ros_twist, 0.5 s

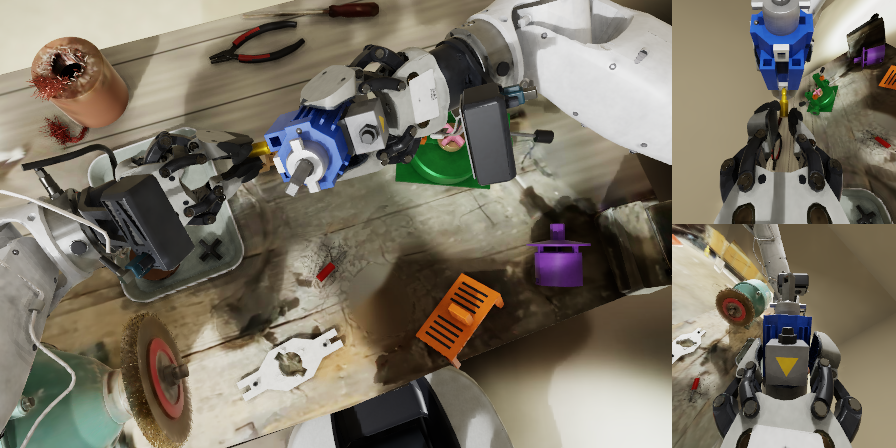R 493 52 322, -21 98 5, 73 12 67, 65. L 520 121 274, 18 -98 -3, -77 -12 -63, 11. Camera 344 107 703, 19 -11 -98, -31 -95 4

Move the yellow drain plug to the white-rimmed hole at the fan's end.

right_twist: {linear: {x: -0.001, y: 0.000, z: 0.001}, angular: {x: 0.00, y: 0.00, z: 0.00}}
right_gripper: {position: 0.024}
left_twist: {linear: {x: 0.011, y: -0.013, z: -0.011}, angular: {x: 0.00, y: 0.00, z: 0.00}}
left_gripper: {position: 0.000}
